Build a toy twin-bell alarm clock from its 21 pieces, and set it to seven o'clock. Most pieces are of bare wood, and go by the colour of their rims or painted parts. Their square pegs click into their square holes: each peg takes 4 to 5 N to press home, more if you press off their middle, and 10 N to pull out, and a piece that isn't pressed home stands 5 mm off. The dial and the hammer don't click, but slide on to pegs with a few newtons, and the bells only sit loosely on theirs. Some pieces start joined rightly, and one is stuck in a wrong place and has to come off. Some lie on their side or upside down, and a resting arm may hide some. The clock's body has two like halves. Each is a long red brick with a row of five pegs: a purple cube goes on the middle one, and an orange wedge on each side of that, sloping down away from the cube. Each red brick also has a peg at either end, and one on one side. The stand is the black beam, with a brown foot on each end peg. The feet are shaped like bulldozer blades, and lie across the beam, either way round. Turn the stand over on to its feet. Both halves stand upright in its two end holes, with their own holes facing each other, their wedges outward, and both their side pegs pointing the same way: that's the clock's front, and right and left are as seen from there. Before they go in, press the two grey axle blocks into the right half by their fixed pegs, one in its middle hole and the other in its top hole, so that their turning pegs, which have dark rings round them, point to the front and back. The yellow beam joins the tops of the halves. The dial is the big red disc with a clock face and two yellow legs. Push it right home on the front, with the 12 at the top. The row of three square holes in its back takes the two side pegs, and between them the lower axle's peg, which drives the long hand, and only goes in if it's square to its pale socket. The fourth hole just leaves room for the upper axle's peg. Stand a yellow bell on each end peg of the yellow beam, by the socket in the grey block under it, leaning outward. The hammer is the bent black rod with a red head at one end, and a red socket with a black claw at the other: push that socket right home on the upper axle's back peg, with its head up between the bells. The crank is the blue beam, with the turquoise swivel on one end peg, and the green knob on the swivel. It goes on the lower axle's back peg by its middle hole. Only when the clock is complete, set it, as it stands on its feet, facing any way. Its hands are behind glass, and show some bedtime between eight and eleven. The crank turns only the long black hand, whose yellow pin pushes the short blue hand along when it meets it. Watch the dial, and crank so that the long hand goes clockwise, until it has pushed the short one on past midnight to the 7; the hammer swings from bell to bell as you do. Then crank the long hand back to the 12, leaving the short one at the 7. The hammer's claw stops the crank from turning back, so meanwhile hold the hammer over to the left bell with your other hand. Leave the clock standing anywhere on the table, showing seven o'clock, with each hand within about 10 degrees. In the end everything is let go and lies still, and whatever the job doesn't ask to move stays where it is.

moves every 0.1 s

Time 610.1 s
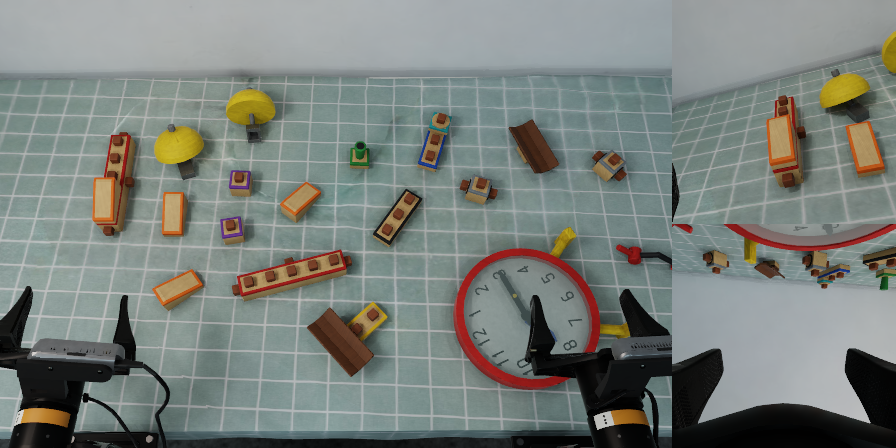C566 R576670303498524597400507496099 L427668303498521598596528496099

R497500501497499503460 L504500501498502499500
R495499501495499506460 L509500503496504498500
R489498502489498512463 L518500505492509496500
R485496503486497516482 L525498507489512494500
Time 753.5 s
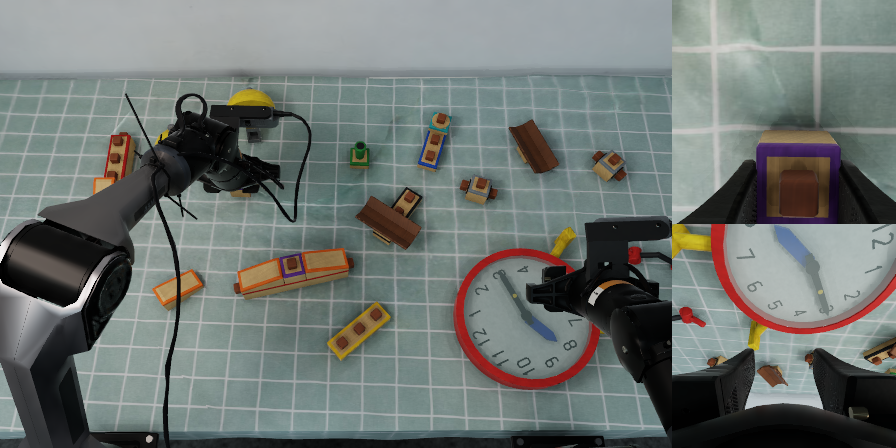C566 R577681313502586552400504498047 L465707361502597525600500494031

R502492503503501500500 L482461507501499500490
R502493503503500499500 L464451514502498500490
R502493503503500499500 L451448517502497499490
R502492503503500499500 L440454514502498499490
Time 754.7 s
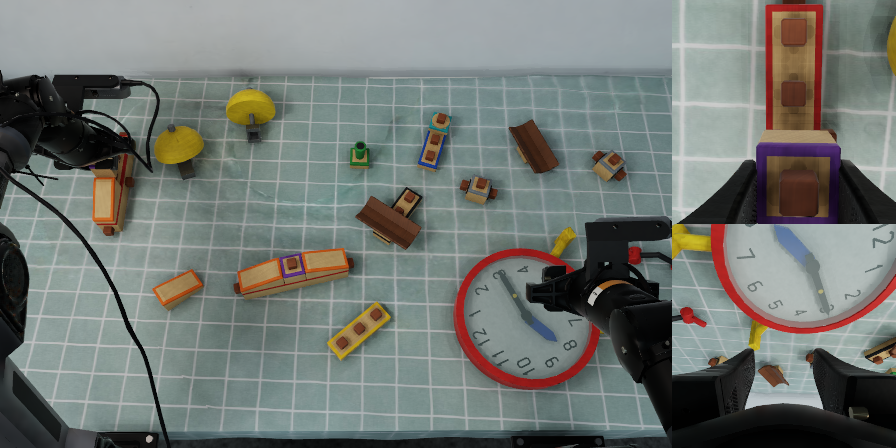C566 R577681313502585552400504499047 L416694363500597523600500498031

R502493503503500499500 L497507502504500499490
R502493503503500499500 L500501504503499499490
R502493502503500500500 L500497504503499499490
R502493502503500500500 L501495504
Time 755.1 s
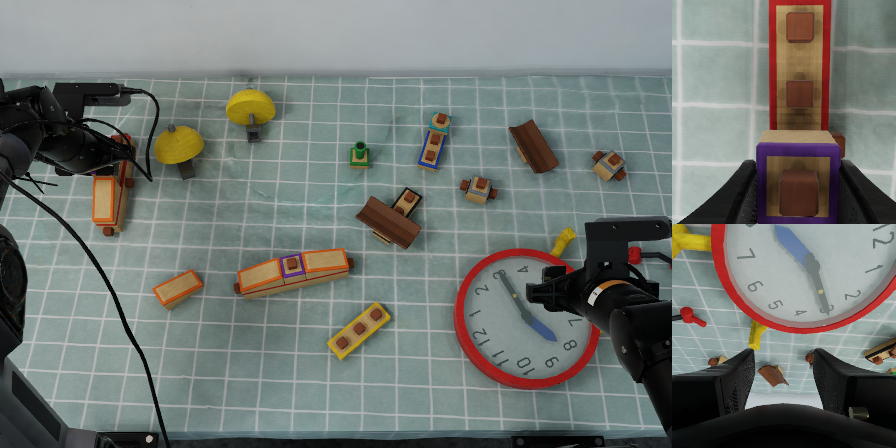C566 R577681313502586552400504498047 L415696363500597524600501498031

R502493503503500500500 L501495504
R502492503503500500500 L501494505
R502492503503500499500 L501493505
R502493503503500499500 L501493505
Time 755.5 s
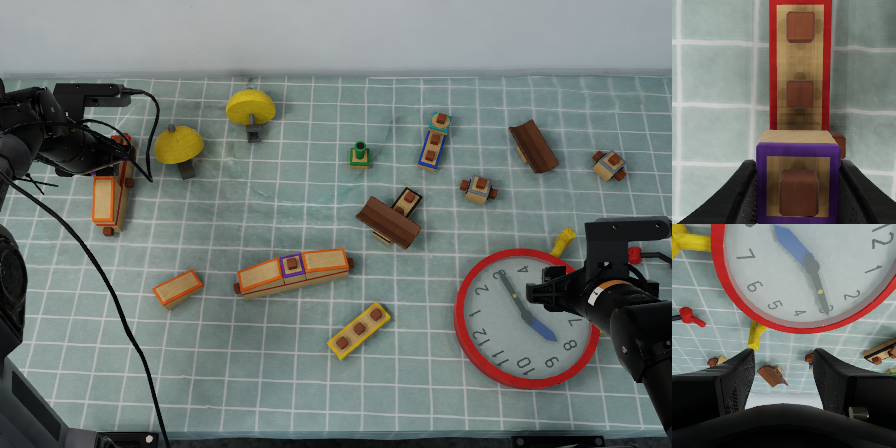C566 R577681313502586552400504498047 L416696363500597524600501498031

R502492503504501500500 L501493505
R502492503503501500500 L501493505
R502493503503500499500 L501493505
R502493503503500499500 L500494504
R502492503503500499500 L500494504
R503492503503500499500 L499495503
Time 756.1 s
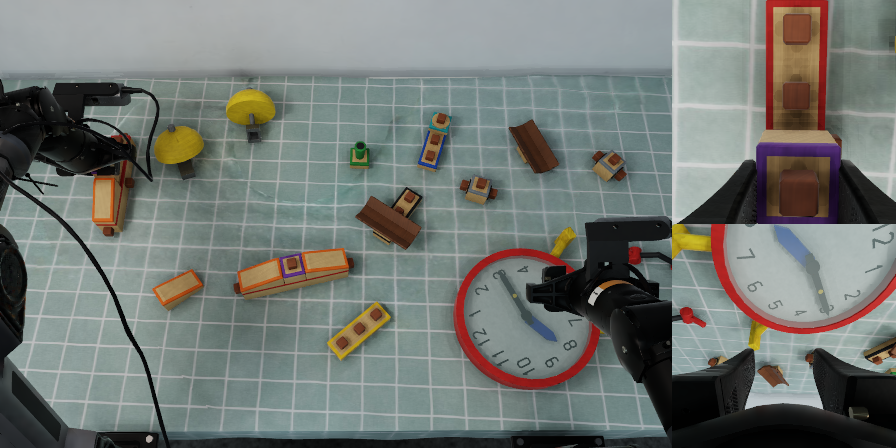C566 R577681313502586552400504498047 L416696363501597524600499498031

R503493503503500499500 L499495503
R502492503503500499500 L499495503
R502492503503500500500 L499495503
R502493503503500500500 L499495503
R502493503503500499500 L499495503
R502492503503500499500 L500496502
R502492503503501500500 L500498501
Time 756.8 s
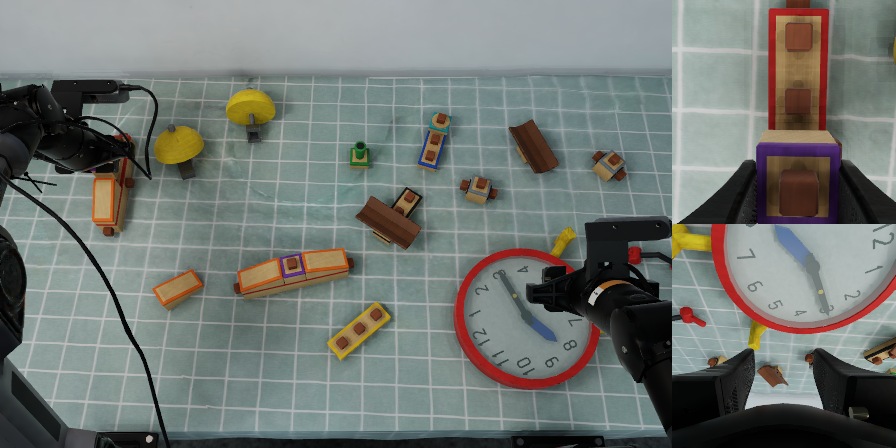C566 R577681313502586552400504498047 L416695363501597526600499498031

R502492503503501500500
R502492503503500500500
R502492503503500499500
R502493503503500499500
R502493503503501500500
R502492503504501500500 L501500499
R502493503503500500500 L502501499
R502493503503500499500 L502502498
R502492503503500499500 L502503497
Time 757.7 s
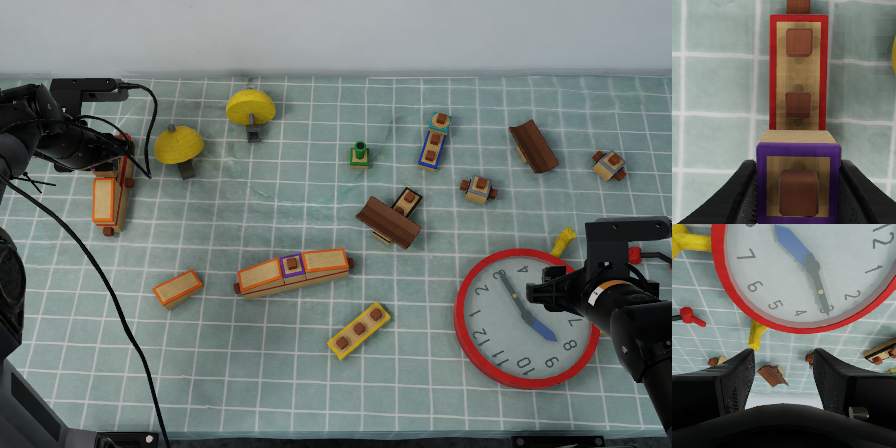C566 R577681313502586552400504498047 L416695364501596527600500498031

R502493503503500500500 L502505496
R502493503503500500500 L503506496
R502492503503500500500 L503506496
R502492503503501500500 L503505497
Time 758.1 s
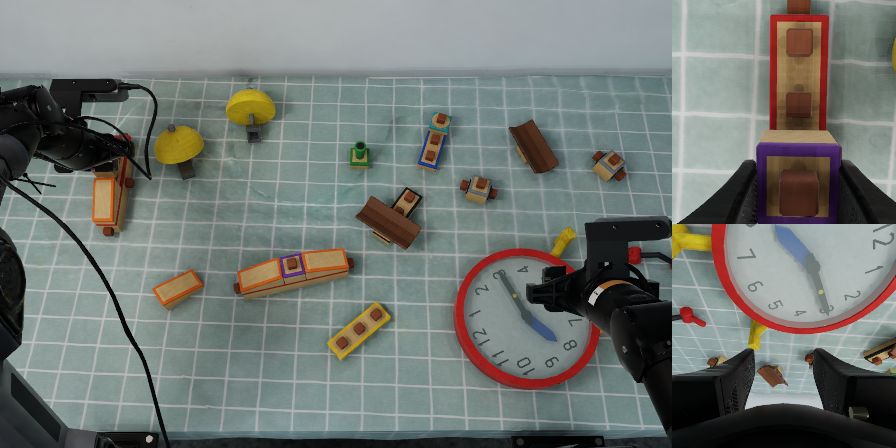C566 R577681313502586552400504498047 L416695364501596527600500499031

R502492503504501499500 L502505497
R502492503504501500500 L502505497
R502492503503501499500 L503505496
R502493503503500499500 L503505496
